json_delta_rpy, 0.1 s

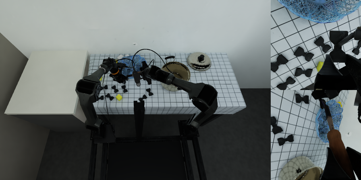R 318 -5 243, 56 23 -80, 75 26 60, 30. L 331 144 115, 0 -26 -97, -40 -88 24, 33. Camera -197 43 1008, 46 1 -89, -3 -100 -2

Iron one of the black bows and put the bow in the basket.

{"right": {"grip": 0.00}, "left": {"grip": 0.00}}
